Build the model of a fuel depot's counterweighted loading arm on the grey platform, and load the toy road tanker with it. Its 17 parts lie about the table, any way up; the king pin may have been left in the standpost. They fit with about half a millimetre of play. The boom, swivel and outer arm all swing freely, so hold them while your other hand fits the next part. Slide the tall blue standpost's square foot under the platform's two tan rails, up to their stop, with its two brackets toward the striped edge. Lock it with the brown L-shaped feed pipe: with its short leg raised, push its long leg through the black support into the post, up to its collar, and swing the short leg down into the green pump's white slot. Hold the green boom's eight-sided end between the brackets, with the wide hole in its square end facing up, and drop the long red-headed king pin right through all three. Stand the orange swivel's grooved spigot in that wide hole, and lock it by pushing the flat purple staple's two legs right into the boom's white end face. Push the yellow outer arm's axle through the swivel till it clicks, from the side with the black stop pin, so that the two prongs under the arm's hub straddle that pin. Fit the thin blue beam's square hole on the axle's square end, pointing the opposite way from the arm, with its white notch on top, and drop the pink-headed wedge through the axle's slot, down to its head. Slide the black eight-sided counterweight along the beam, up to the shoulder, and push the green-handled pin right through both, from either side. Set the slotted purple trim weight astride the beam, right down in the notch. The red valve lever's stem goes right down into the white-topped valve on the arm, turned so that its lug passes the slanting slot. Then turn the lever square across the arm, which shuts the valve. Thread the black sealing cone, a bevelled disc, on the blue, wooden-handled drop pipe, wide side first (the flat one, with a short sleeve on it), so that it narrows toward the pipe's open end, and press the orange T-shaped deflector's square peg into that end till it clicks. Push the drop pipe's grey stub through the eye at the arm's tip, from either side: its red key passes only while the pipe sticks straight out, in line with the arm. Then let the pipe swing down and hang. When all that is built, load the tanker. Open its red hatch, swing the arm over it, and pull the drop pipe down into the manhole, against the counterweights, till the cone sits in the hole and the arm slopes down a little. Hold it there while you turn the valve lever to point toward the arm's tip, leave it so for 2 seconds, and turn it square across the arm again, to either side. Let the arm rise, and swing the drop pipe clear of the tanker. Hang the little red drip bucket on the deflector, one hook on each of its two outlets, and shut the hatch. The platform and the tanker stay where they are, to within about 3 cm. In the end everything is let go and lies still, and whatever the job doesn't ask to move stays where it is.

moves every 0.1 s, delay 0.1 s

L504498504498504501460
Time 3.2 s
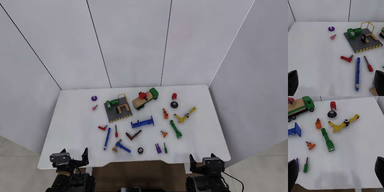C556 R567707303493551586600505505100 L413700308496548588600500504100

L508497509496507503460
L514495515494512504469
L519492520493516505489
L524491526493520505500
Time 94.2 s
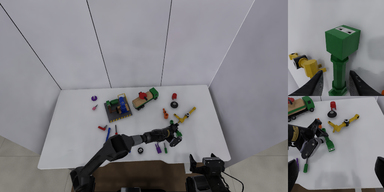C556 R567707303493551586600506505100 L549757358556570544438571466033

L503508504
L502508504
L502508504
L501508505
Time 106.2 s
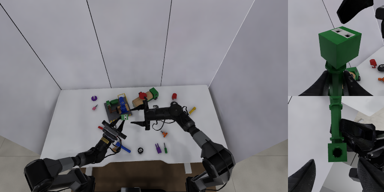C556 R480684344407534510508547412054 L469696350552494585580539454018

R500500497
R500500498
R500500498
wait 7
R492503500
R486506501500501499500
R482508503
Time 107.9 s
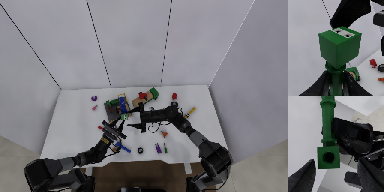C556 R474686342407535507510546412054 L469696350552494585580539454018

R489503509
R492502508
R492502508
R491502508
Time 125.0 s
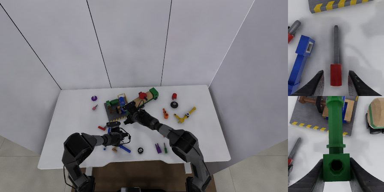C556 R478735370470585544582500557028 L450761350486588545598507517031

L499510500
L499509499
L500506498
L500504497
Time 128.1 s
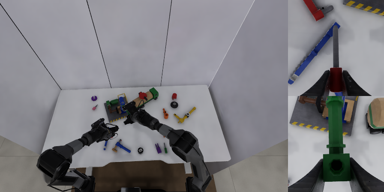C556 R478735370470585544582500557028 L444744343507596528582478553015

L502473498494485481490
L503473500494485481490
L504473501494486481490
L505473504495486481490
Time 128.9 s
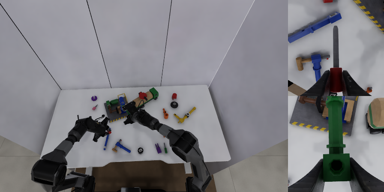C556 R478735370470585544582500557028 L444730345536591520542465584015

L511472518494486480490
L512473521493485480490
L512473522493485480490
L513473525493485480490
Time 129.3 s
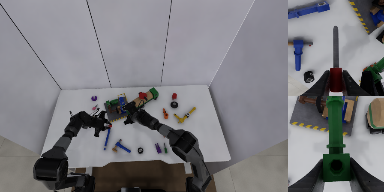C556 R478735370470585544582500557028 L446723351549584522520465592015

L514472527493485480490
L515472530494485480490
L515471532494485480490
L516471535494485480490
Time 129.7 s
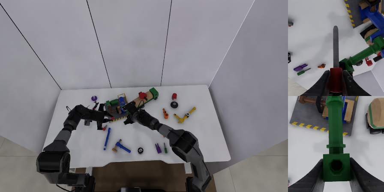C556 R478735370470585544582500557028 L450716361560576525496471596015

L517470536493485480490
L518470537493485480490
L518471537493485481490
L514477526496490486490
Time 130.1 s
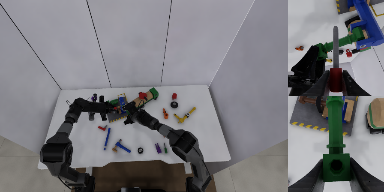C556 R478735370470585544582500557028 L454710371568567530477480595015

L513479524497491487490
L513480523498492488490
L514480524498492488490
L512482519498494490490
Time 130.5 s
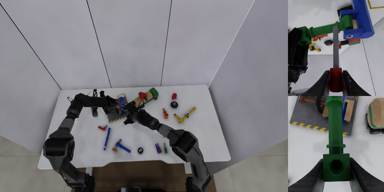C556 R478735370470585544582500557028 L457706379572561534465490593015

L511487517499495492490
L510490515500496493490
L510492514500497493490
L509492512501497494490
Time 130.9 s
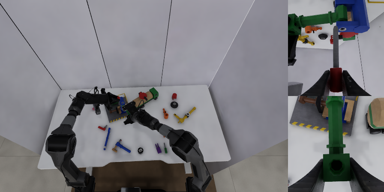C556 R478735370470585544582500557028 L459705385574557537458496591015

L509491511501497494490
L509491511501497495490
L509491511501498495490
L508491509501498495490
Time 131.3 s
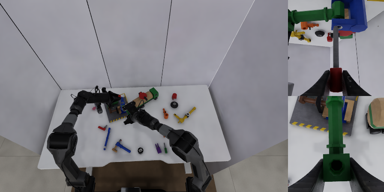C556 R478735370470585544582500557028 L460706387574555538455498589015

L507490506501499496490
L506490503502499497490
L506490502502500497490
L506490502502500498490
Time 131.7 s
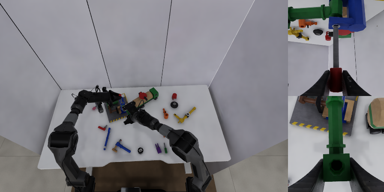C556 R478735370470585544582500557028 L461706389575554539454500589015

L506490501
L505491501
L503494501
L501496500
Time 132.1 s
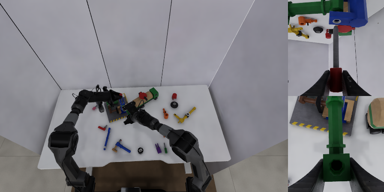C556 R478735370470585544582500557028 L462704389576552539454499589015

L500497500
L500498500
L500498500
hold
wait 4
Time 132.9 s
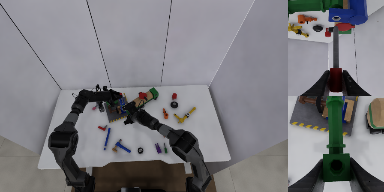C556 R478735370470585544582500557028 L462704389576552540454499589015

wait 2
L500503500
L500506500500500501490
L499509500
L500509499
L500508499
L500507499
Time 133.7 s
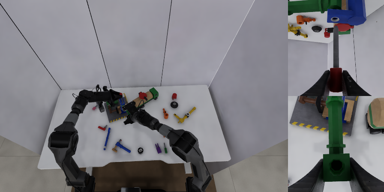C556 R478735370470585544582500557028 L462704390575552541453498588015

L500506499
L500506499
L500506499
L500505499
L500504499
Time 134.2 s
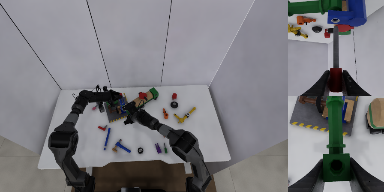C556 R478735370470585544582500557028 L462705389575552540454498589015

L500503500
L500502500
hold
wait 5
L500501500500500501490
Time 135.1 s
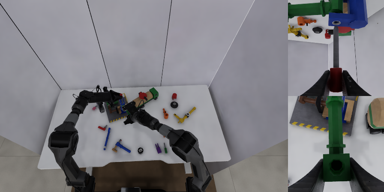C556 R478735370470585544582500557028 L462706389575553540454499589015

L501501500499501502490
L501502500
L501502500
L500502501
L500502501
L500503501
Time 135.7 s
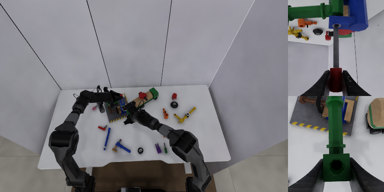C556 R478735370470585544582500557028 L462707389575554539454499589015

L500504500
L500504500
L500505500
L500506500
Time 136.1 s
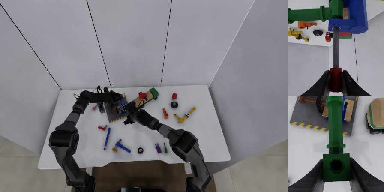C556 R478735370470585544582500557028 L462708389575554539454499589015

L500508500
L500508500
L500508500
L500509500
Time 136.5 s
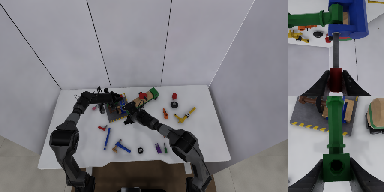C556 R478735370470585544582500557028 L462710389575554539455499589015

L500508500
L500508500
L500508500
L500508500
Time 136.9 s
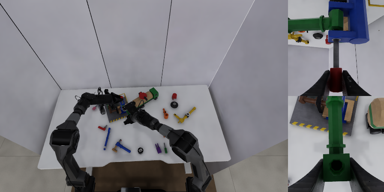C556 R478735370470585544582500557028 L462713389575554539455499589015

L500509500
L500509501
L500508501
L500508501
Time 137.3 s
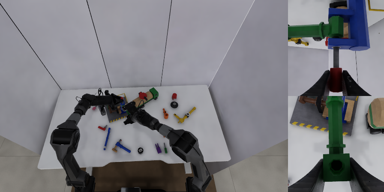C556 R478735370470585544582500557028 L462715389575554539454499589015

L500508501
L499508501
L499508501
L499509501
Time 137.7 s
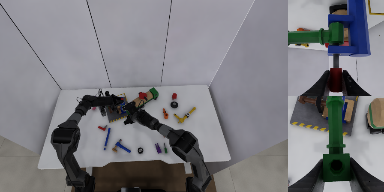C556 R478735370470585544582500557028 L462718389575554539455499589015

L499508501
L499509501
L499510501
L499510501
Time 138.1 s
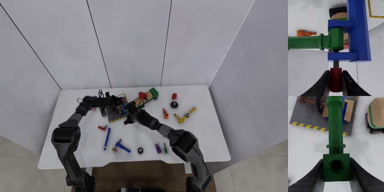C556 R478735370470585544583500556028 L462720389575554539455498589015

L499510500
L499510500
L499507501
L499504501
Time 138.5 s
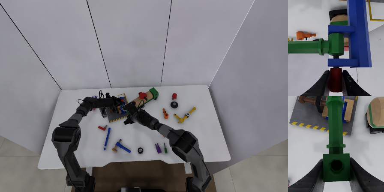C556 R478735370470585544583500556028 L462722389575554539454499589015

L499503500
L499503500
L499503501
L499503500
L499503500
L499502500
L499502500
L499502500
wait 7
L500501500500500500516
L500501500500500500516
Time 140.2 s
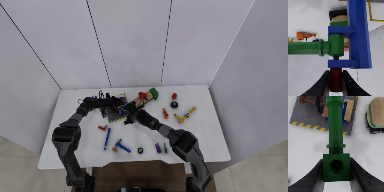C556 R478735370470585544583500556028 L462722390575554539455498589016

L500501499500500499513
hold
L501498499
L501498499
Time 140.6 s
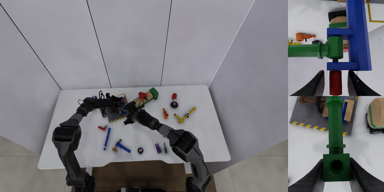C556 R478735370470585544582500557028 L462723390575553540455498589030

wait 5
R500500501500500501516
R500500500500500501516
R500500500500500500513
R502502499
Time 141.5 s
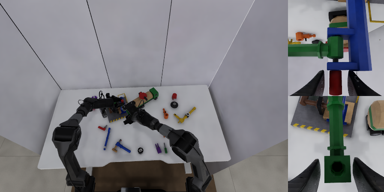C556 R477734371469584545582500557042 L462723390575553540454498589030

R502504499
R502504499
R502503499
R502503499
R502503499
R501503500
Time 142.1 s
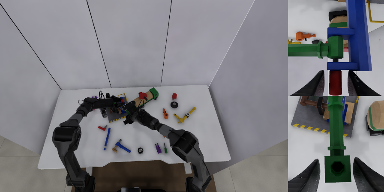C556 R477734370469584544582500557042 L462723390575553540454498589030

R501502500
hold
hold
R504492495500500500515 L492495496501501501514
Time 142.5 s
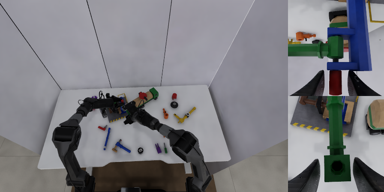C556 R478734370470584544582500557042 L462723390575553539454498589030

R509482490499500499515 L485490491502503502514
R521476492498502499507 L482485489506506505508
R531473496498504499500 L483482489510509507500
R527481498498504500500 L490484492509508506500
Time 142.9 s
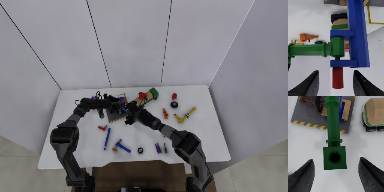C556 R482728368471585543583500555056 L458720386575554537458495591044

R532493504498506499500 L497487494510510506500
R536502508497507499500 L501490495511511506500
R540506510497508499500 L503489497513512507500
R542509511497508499500 L503488498514512507500
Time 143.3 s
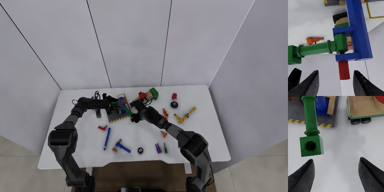C556 R492727370475587543587500550056 L457719384576556534467488594044

R541510511497508499500 L503487499515512508500
R539510512498507499500 L504487499515512508500
R537511513498507500500 L504488499514513508500
R537513513499507500500 L506489499514513507500
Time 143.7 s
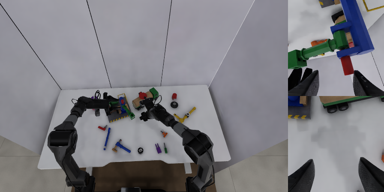C556 R507732373483590540592500540056 L458718382576557531481473594044

R536514513499507500500 L506490498514513507500
R536515513499507500500 L506492498514513507500
R536516513499507500500 L506492498515514508500
R536518512499507500500 L506492499515513508500
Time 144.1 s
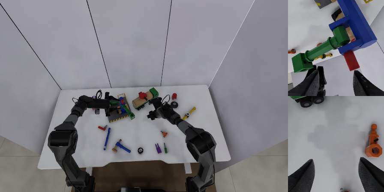C556 R520738376487591539595500532056 L459718381576559528495462592044

R535522512498507500500 L506493499515513508500
R535525512498507500500 L506494499515514507500
R532525511498506499500 L505494499515513507500
R528529509498505499500 L506496498516515508500
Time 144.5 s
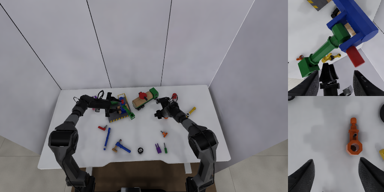C556 R530743379491592537597500524056 L460718380576560525508453588044

R523531508498504499500 L506499498516515509500
R516525506 L506498499514513507500
R508515503 L506500499515513508500
R503506502 L506502499516515509500
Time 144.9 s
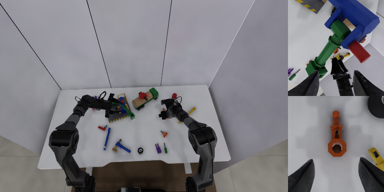C556 R538752381494594535598499520056 L461719378575563522525442578044

R500503501 L506506498518517510500
R500502501 L506509499519518511500
R501502501 L505511500518516510500
R501502501 L505511501515513509500
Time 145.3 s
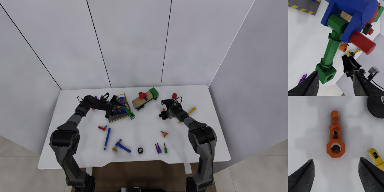C556 R538752381493593535598500520056 L463722376573566518544434560044

R500502500 L503511502513511507500
L502509503510508506500
L502508503509507505500
L502508503509506505500
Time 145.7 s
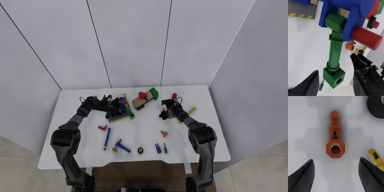C556 R538752381493593535598500520056 L464725375571568517553431549044

L502509503509507505500
L502508503508506505500
L501505504506504503500
L501502504504502502500
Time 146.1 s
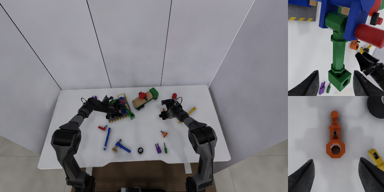C556 R538752381493593535598500520056 L465727374570569517558430542044

L500501505504501502500
L500501505503501502500
L500501505503501501500
L501500504
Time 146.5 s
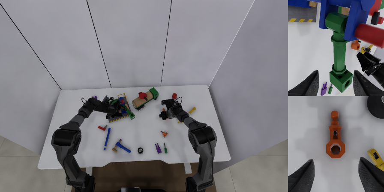C556 R538752381493593535598500520056 L465728374570569517559430541044

L501499504
L501498503
L500498502
L500498502
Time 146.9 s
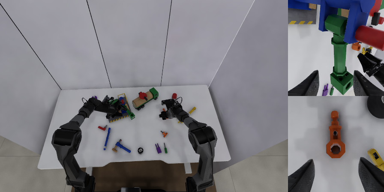C556 R538752381493593535598500520056 L465728375570570518560430539044

L500498501
hold
hold
hold
